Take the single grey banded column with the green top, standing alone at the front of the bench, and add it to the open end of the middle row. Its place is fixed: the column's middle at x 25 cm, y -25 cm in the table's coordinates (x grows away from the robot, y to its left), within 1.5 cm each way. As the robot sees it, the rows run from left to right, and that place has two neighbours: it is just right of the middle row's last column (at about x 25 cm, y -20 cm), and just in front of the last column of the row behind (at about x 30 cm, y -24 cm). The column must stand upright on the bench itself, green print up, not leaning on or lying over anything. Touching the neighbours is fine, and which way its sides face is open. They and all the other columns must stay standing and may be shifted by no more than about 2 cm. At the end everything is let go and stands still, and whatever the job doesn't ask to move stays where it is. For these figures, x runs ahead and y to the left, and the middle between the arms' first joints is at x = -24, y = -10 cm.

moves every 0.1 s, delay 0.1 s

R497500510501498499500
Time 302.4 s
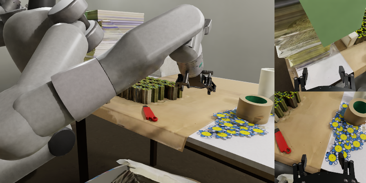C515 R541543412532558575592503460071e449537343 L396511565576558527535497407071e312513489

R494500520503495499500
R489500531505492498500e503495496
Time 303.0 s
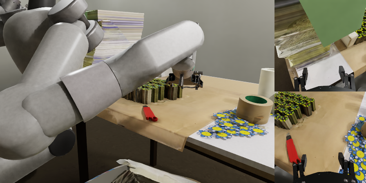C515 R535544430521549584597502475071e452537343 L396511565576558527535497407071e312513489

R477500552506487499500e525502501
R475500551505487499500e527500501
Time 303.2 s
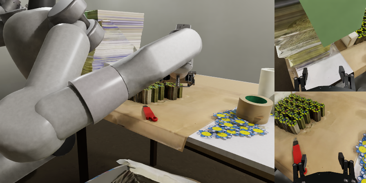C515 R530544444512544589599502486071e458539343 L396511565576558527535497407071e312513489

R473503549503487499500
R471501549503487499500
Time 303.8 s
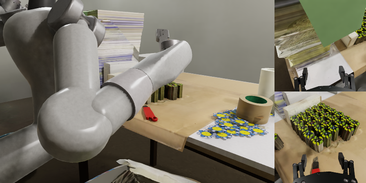C515 R512547473487540591599502513071e479539348 L396511565576558527535497407071e312513489

R463503540495487497500
R460502536492486495500
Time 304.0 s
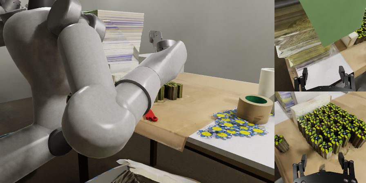C515 R505549482480544587598503521071e489539352 L396511565576558527535497407071e312513489

R460502533490486494500
R461500528490487493500
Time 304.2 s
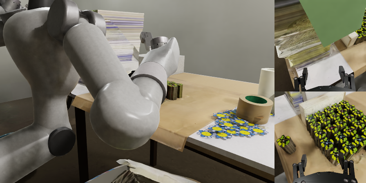C515 R498551487474550582596503529071e497538357 L396511565576558527535497407071e312513489

R462498525490488492500
R461498522490488492500
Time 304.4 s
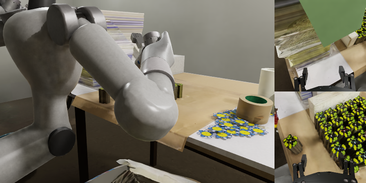C515 R488554492468562572592503538071e508539370 L396511565576558527535497407071e312513489

R460497519491488492500
R460498514491489492500e538467552
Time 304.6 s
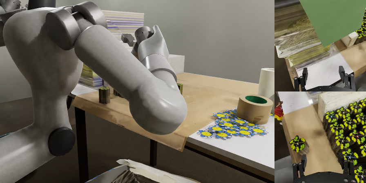C515 R480555496466569563589502546071e514538381 L396511565576558527535497407071e312513489

R460499510492490492500
R473503505492492489500e535441543
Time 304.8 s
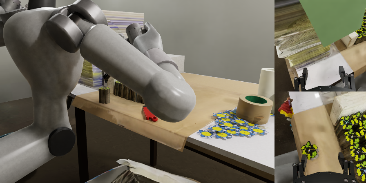C515 R469556498462574556585504552071e522531390 L396511565576558527535497407071e312513489

R479501504494493490500e523452541
R483498504497495493500
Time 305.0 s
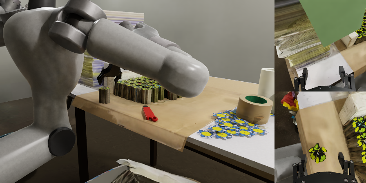C515 R465557498464579549583502556071e527522398 L396511565576558527535497407071e312513489

R486499503498496495500
R492500501499497498500
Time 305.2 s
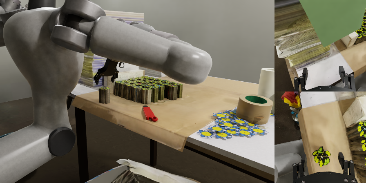C515 R461557498466581547581501558071e528518403 L396511565576558527535497407071e312513489

R499499502
hold
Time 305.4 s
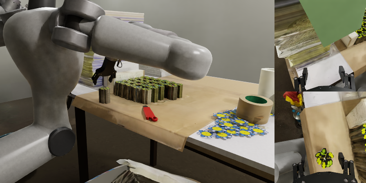C515 R461557498466582547580500559071e529517404 L396511565576558527535497407071e312513489

hold
hold
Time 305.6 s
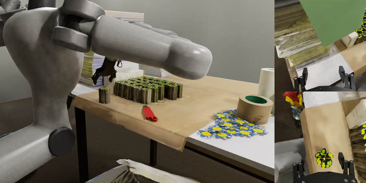C515 R461557499466582547581500559071e529517404 L396511565576558527535497407071e312513489

hold
R503508501
R506515501
R505521499
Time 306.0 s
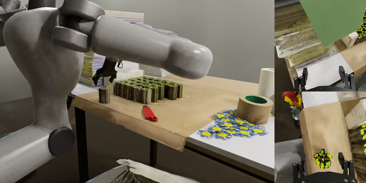C515 R462559499466581547580499559071e529517403 L396511565576558527535497407071e312513489

R502524499e502492495
R500522498e503489498
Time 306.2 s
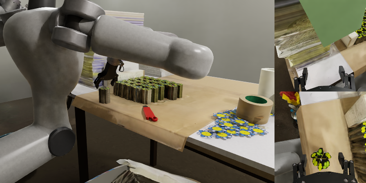C515 R462564499465581547580500560071e529516402 L396511565576558527535497407071e312513489

R503516499
R502511500
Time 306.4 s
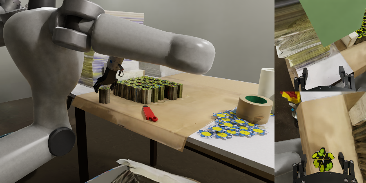C515 R463568499466581547580500559071e529515402 L396511565576558527535497407071e312513489

R501508500
R500505499499501500460e502492501
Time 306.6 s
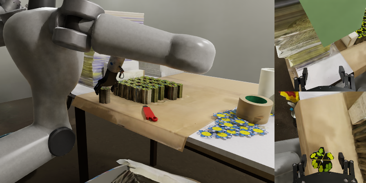C515 R463569499466581547580499559071e529514402 L396511565576558527535497407071e312513489

R499503499499501500460e502492501
R502499501501500499460
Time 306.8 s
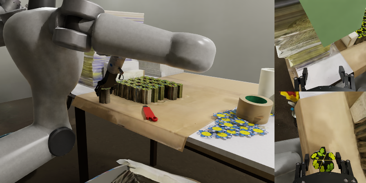C515 R463570499466582546581500559042e530513402 L396511565576558527535497407071e312513489

R500499500500500500460
R500500500500500500460
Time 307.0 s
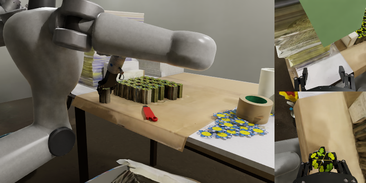C515 R463570499466582547581500559042e530513402 L396511565576558527535497407071e312513489

R500500500500500500460
R499493500
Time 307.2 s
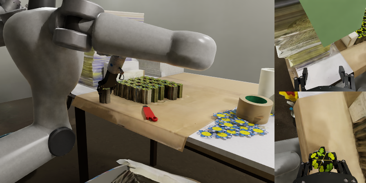C515 R463570499466582547581500558042e530513402 L396511565576558527535497407071e312513489

R500486500
R502477501
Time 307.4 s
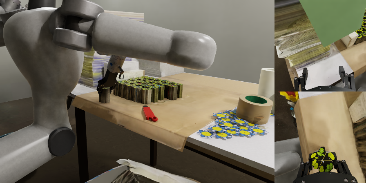C515 R463567499466582546581501558042e530512402 L396511565576558527535497407071e312513489

R503472501e503479500
R509468502501503499490e504474497
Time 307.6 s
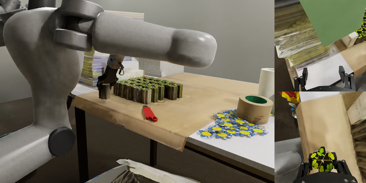C515 R462562498465582546581502559042e531509402 L396511565576558527535497407071e312513489

R516464504502505498490
R521469504501506499490
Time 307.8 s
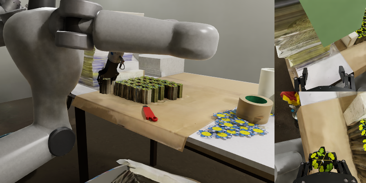C515 R465555499467582547583501556042e531504401 L396511565576558527535497407071e312513489

R523476503501507499490
R522485503501505499490e500480487
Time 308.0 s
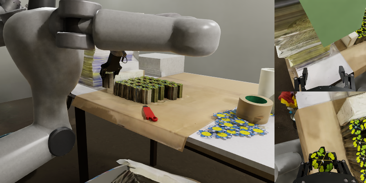C515 R469550499470582549585501552042e531501399 L396511565576558527535497407071e312513489

R518490502e500478489
R513494502
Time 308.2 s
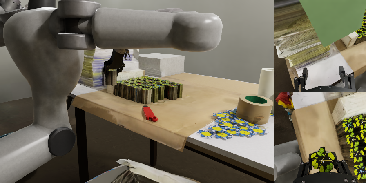C515 R472548499470582549586500551042e531498397 L396511565576558527535497407071e312513489

R506497502
hold
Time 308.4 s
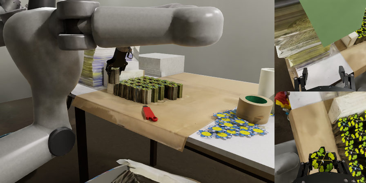C515 R474548499471582550586500551042e531496396 L396511565576558527535497407071e312513489

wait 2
R512500500500504500490
R523500500500506500490
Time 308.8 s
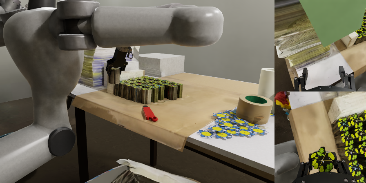C515 R475548499472582550587500549042e531496395 L396511565576558527535497407071e312513489

R534499500500509500490
R540498499500511501490e497492478
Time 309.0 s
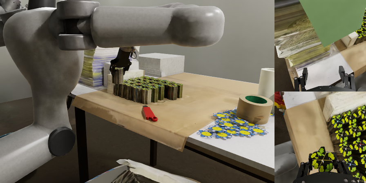C515 R482548499475582552590500544042e530496392 L396511565576558527535497407071e312513489

R548498498500512500490e496491476
R554497499500514499490
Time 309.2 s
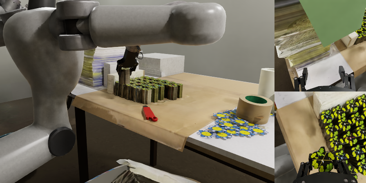C515 R491547498479582554593500537042e529495387 L396511565576558527535497407071e312513489

R556497499500515500490
R556498497500514500490
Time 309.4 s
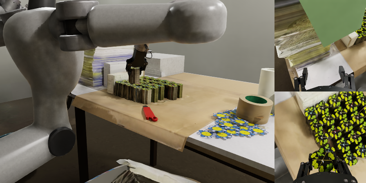C515 R502547498485581556596500527042e528494383 L396511565576558527535497407071e312513489

R557498497500514500490
R556498497500515500490
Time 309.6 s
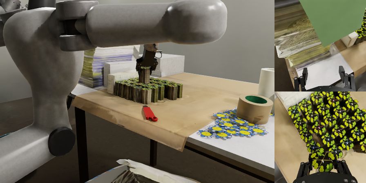C515 R511546497489581557598500520042e528494381 L396511565576558527535497407071e312513489

R555501498499511500490
R554504498499506501490
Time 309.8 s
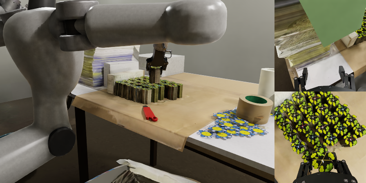C515 R525546496495582558600500509042e527495379 L396511565576558527535497407071e312513489

R541519501500503501490
R528534504
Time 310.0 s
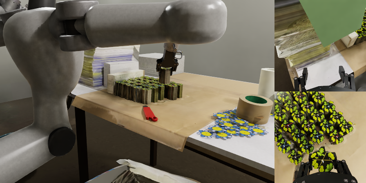C515 R535548497497581559600499507042e527495379 L396511565576558527535497407071e312513489

R509543504
R497542505
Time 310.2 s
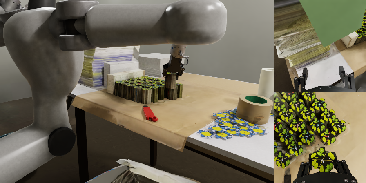C515 R538556497497581559600500506042e527497380 L396511565576558527535497407071e312513489

R493534507
R495528507
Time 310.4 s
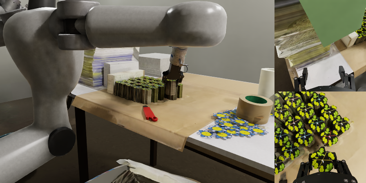C515 R537563499496581558600500506042e528498382 L396511565576558527535497407071e312513489

R497520506
R497515503
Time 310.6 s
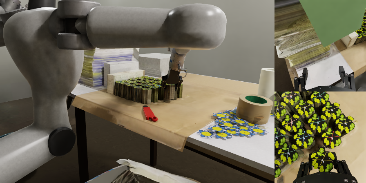C515 R537567500496581558600500506042e529499383 L396511565576558527535497407071e312513489

R498510501
R499508500
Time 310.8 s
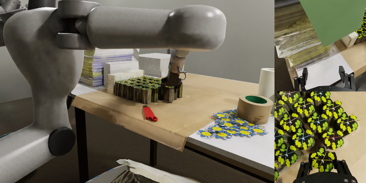C515 R536569501496581558600500506042e529500384 L396511565576558527535497407071e312513489

R499505500
R499503500
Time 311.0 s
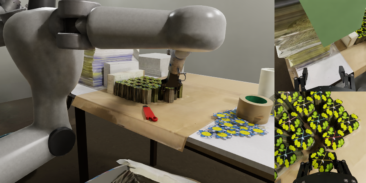C515 R537570500496581558600500506042e529500384 L396511565576558527535497407071e312513489

R499502500
R498502500
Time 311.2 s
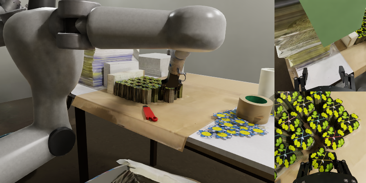C515 R536570501496581558600500506042e529500384 L396511565576558527535497407071e312513489

R499502500
R499501500
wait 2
R499501500500500500515
R499501500500500500515
R500500500500500500513
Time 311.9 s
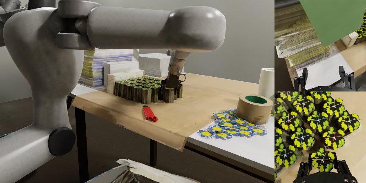C515 R536570500496582558600500506053e529500384 L396511565576558527535497407071e312513489

hold
hold
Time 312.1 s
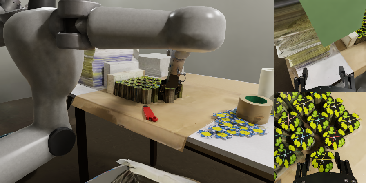C515 R536570500496582558600500506056e529500384 L396511565576558527535497407071e312513489

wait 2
R500492500
R500485500
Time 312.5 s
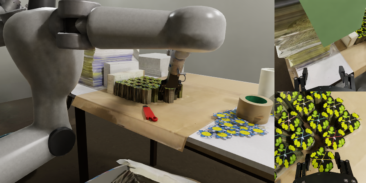C515 R536570500496582557600501506056e529500384 L396511565576558527535497407071e312513489

R500472500
R501465498
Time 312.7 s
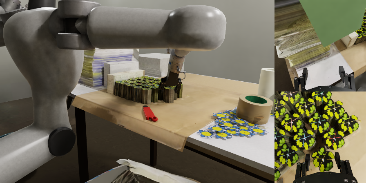C515 R536565500495582557600501507056e529499384 L396511565576558527535497407071e312513489

R503461494
R504462489
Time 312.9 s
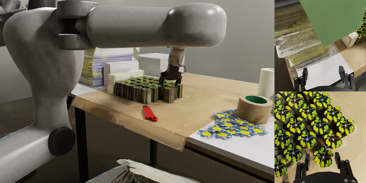C515 R536558499495582557600501507056e528497382 L396511565576558527535497407071e312513489

R504470487
R504479486
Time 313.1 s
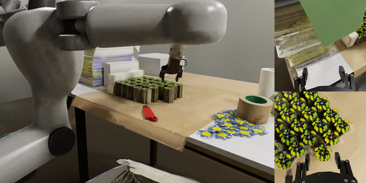C515 R536551497495582558600501507056e527495380 L396511565576558527535497407071e312513489

R503490491
R503496497
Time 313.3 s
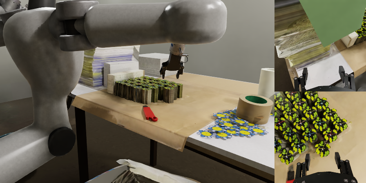C515 R536549495496581558600501507056e527495378 L396511565576558527535497407071e312513489

hold
hold
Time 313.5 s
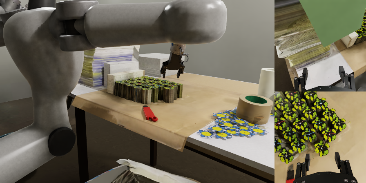C515 R536549495496581558600501507056e527495378 L396511565576558527535497407071e312513489

hold
hold
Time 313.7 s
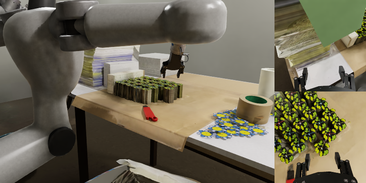C515 R537549495496581558600500507056e527495378 L396511565576558527535497407071e312513489

hold
hold
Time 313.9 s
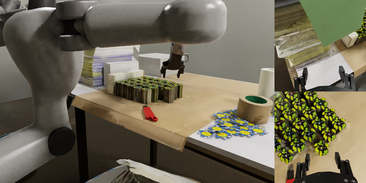C515 R537549494496581558600500506056e527495377 L396511565576558527535497407071e312513489

hold
hold
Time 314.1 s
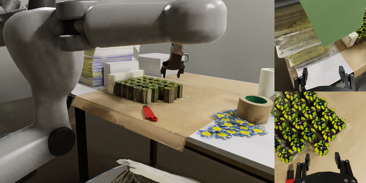C515 R537549494496581558600500506056e526495377 L396511565576558527535497407071e312513489

hold
hold
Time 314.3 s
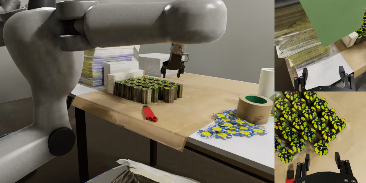C515 R537549494496581558600500506056e526495377 L396511565576558527535497407071e312513489

hold
hold
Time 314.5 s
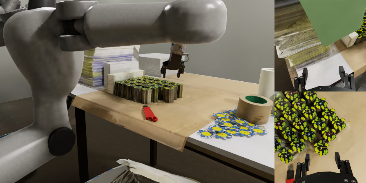C515 R537549494496581558600500506056e526495377 L396511565576558527535497407071e312513489

done
